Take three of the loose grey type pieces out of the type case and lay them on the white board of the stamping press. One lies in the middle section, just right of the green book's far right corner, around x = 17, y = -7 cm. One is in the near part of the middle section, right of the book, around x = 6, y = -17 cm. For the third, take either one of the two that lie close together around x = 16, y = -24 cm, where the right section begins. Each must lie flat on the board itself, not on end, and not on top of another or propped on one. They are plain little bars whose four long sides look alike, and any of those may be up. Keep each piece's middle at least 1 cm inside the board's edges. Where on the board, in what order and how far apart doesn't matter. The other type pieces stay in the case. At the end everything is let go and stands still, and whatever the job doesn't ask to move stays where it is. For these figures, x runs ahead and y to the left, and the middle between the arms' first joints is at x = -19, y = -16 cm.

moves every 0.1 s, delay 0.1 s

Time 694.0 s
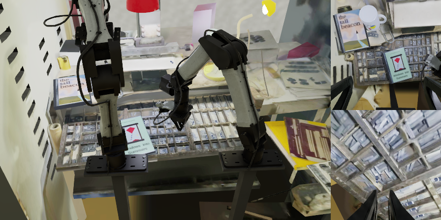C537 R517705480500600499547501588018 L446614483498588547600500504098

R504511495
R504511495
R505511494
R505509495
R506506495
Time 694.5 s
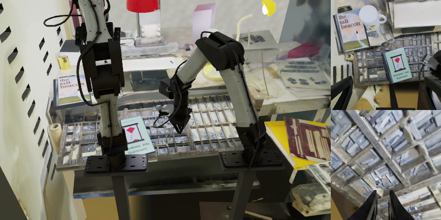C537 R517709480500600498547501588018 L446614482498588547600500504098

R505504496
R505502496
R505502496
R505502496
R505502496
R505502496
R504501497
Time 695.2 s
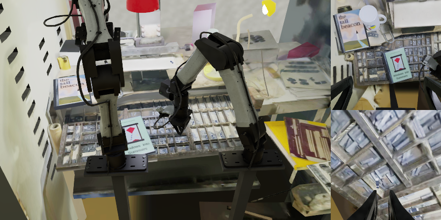C537 R518710479501600498547502588018 L446614482498588547600500504098

hold
hold
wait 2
R499503499
R498507497499501500500
R498510495
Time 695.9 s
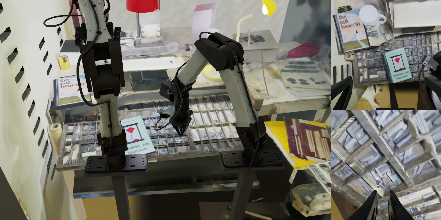C537 R518711479501600498547501588018 L446614482498588547600500504098

R499513494
R499510495
R500509495498500498500
R500509496
R500508498
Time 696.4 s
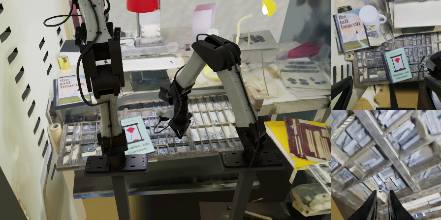C537 R518715477502600497547502588018 L446614482498588547600500504098

R499508500
R499509501
R499507500
R500505499
R499502500
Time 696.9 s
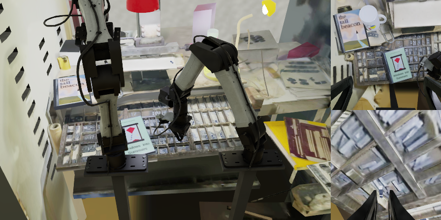C537 R518717477502600496547502588018 L446614482498588547600500504098

hold
hold
hold
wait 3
R499500502
R499499502
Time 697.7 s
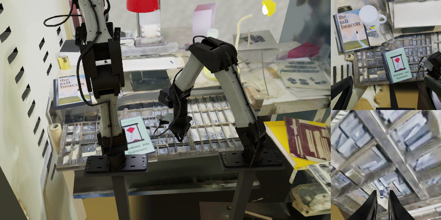C537 R518718476503600496547502588018 L446614482498588547600500504098

R498499502
R498499502
R498499502
R498499502
R498499502
R498499502
R498499502
R499499502
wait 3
R500503500
R500506500
R500506500
R501506499
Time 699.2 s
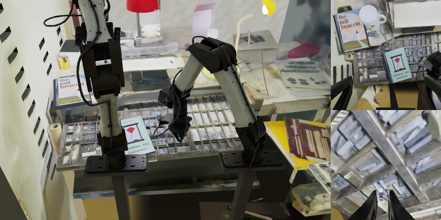C537 R518719477503600496547502588018 L446614482498588547600500504098

R501507499499500500500
R502506498
R503506498
R504507497498500499500
R504507497498500499481
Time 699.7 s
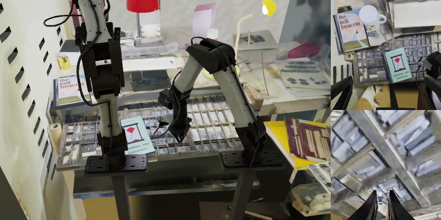C537 R518720477503600496547502588018 L446614482498588547600500504098

R504507497498500499481
R504506495498500499495
R504506495
R504506495
R504506495
R504506496
R504506495
R504506496
R504506496
R504506496
R504506495
R504506495
R499496501500500501496
R494485507503500503496
R495481505502500503496
R497477504502500502496
R494462505503500504496
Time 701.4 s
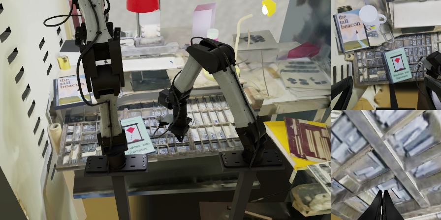C537 R518720477504600496547501588004 L446614482498588547600500504098

R490448507505500505496
R491439503506503508496
R493438498506506510496
R494433506507510512496
R497431512507514513496
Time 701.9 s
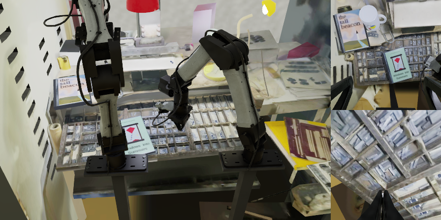C537 R517702478499600501550500587004 L446614482498588547600500504098

R496430524509516515496
R494426535511518516496
R494423541512518517496
R495423541512517517496
R496425540511517516496
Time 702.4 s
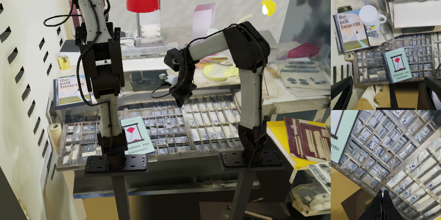C537 R515677488486598514565499576004 L446614482498588547600500504098

R497427539511516516496
R496435540510516514496
R497441541509517513496
R496443547511517513496
R496448552512518513496
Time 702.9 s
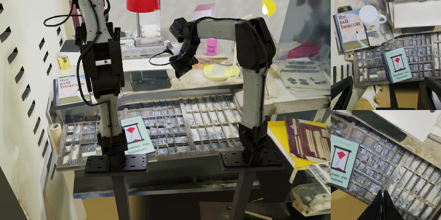C537 R512652506474591532580501561004 L446614482498588547600500504098

R495462549509515510496
R494471544507511508496
R495480536505508506496
R492487534503503504496
R488490535501500503496
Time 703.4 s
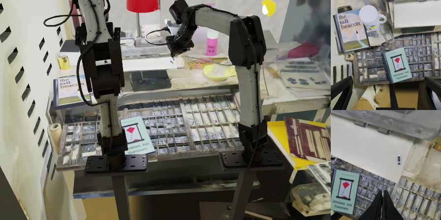C537 R507640524469584545587506549004 L446614482498588547600500504098

R487498536
R488504535499499500496
R491510528
R493512523499499500496
R498508514
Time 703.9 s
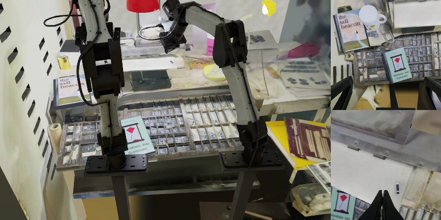C537 R501645539470585543587506548004 L446614482498588547600500504098

R501506509
R503506505500499500496
R503507504
R504511502498499500496
R505514501
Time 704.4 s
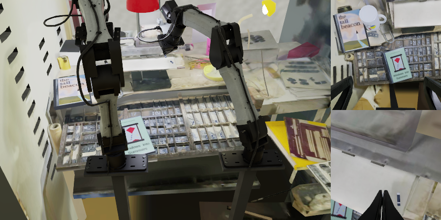C537 R500647541470585544587506549004 L446614482498588547600500504098

R505515500497499499496
R503514499
R501513498498501498496
R501512497
R502509498
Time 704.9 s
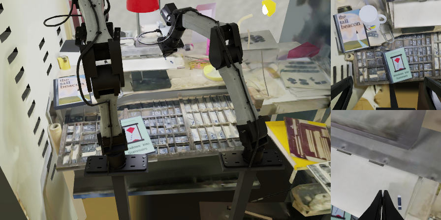C537 R499650541470585542587506548004 L446614482498588547600500504098

R503507498
R503505499
R503506499
R503505499
R503506499
R503506499
R503505499
R503505499
R503505499
R503505499
R503505499
R503505499
R503505499
R503504499
R503504499
R503503499
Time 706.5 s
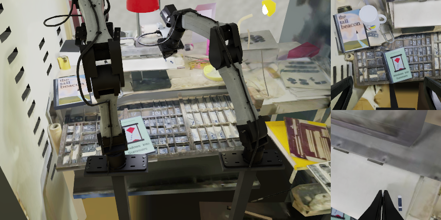C537 R500651541471586542587506548004 L446614482498588547600500504098

R503503499
R503502500
R502502499
R502502499
R503502500
R503502500
R502502499
R502502499
R502504500
R502506500
R503507499499501499514
R503506499499501498509
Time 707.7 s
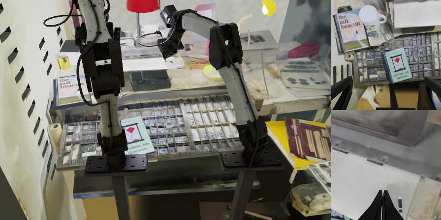C537 R500652541471586542588506548005 L446614482498588547600500504098

R503505499499500498505
R502505499
R500492499500500501500
R498479500500499504500
R498467500502499505500
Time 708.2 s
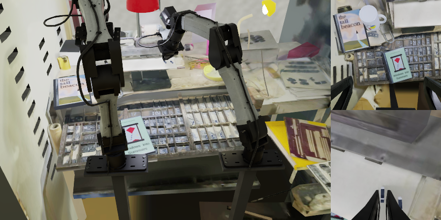C537 R500653541472587541588506548012 L446614482498588547600500504098

R497458502505499506500
R500461494506499505500
R503464487507500505500
R507466478509501505500
R509462471511501506500
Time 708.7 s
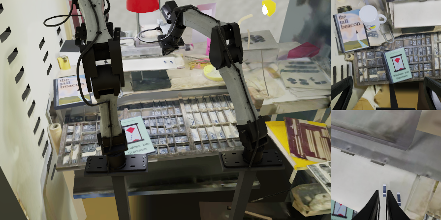C537 R500647540469585544587507548012 L446614482498588547600500504098

R508464462510502505500
R509471456507503504500
R509481454504504503500
R510486454502505502500
R510488457501506501500
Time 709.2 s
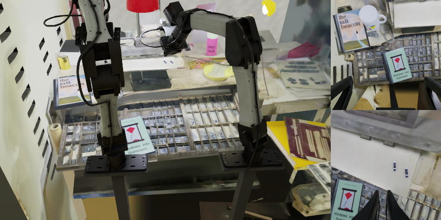C537 R502641525466580550588507548012 L446614482498588547600500504098

R507496461501506501500
R504504464501506501500
R503512464500506500500
R504505475501505500500
R501508484502506501500
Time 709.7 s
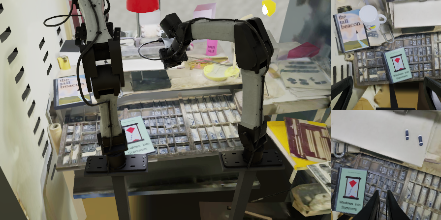C537 R501648509470583548590507544012 L446614482498588547600500504098

R499513489503506502500
R497523485501506501500
R499519487501505500500
R497521492501505500500
R496528496501506499500
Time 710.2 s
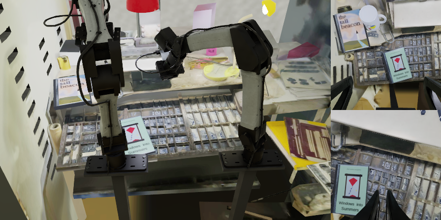C537 R498657504472582550591507540012 L446614482498588547600500504098

R495539495499506498500
R498536494498505497500
R498534496498505497500
R494533499499505498500
R492539498499505497500
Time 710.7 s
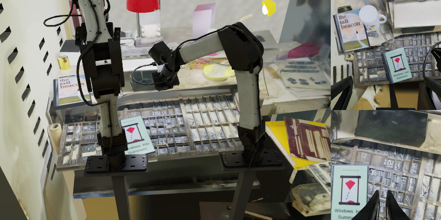C537 R494670503475583550593507535012 L446614482498588547600500504098

R496534496498504496500
R494531500498504496500
R488529506499505496500
R485523508499504497500
R480519512500503498500
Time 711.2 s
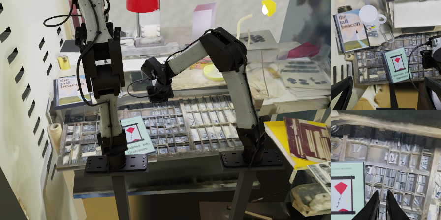C537 R491687502483587546595502532012 L446614482498588547600500504098

R478517516501503499500
R482514515
R484515513500501498500
R484510514
R482507516
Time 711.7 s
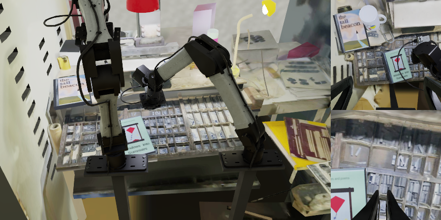C537 R483698507486588545595500530012 L446614482498588547600500504098

R488503510
R493504506501501499500
R496505504
R496505503
R497505502
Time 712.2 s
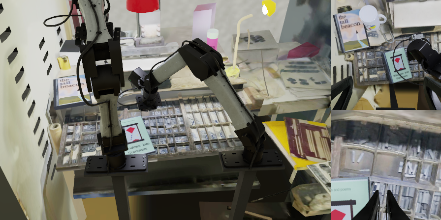C537 R480703509487589544596499530012 L446614482498588547600500504098

R495503504
R495502504502500500500
R496503504
R495502504
R494498505
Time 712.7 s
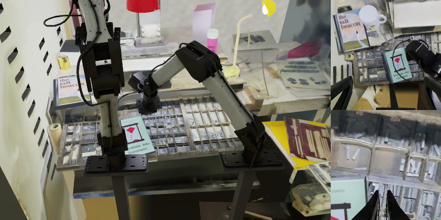C537 R481707509488589543596498530012 L446614482498588547600500504098

R495495504
R494493505
R495492505
R495492505
R495493505
R495493505
R495492505
R495493505
R495492505
R495493505
R495493505
R495492505
R495493505
R495493505
R495493505
R495493505
R495493505
R496494504
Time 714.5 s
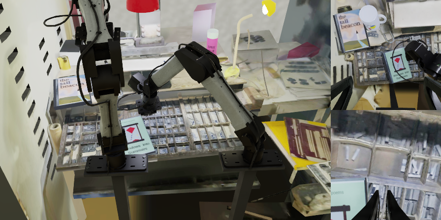C537 R480707509488589544596498529012 L446614482498588547600500504098

R497496502
R499497501
R499498501
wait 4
R499503497
R498507495
R499511493499501499500
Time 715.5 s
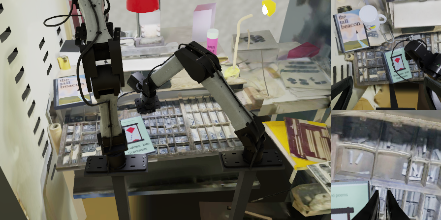C537 R478706510487588546596499530012 L446614482498588547600500504098

R501516492
R502514494
R502511497
R501509498
R501508499
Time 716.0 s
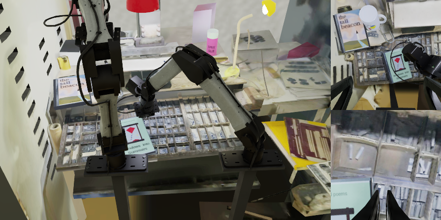C537 R478710508488588545596498529012 L446614482498588547600500504098

R502510498
R503511498
R503511498
R503509497
R504508497
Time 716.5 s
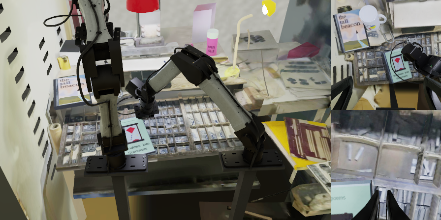C537 R477712508488588545596498529012 L446614482498588547600500504098

R503506497
R503505497
R503505497
R503505497
R504505498
R504505498
R503504498
R503504498
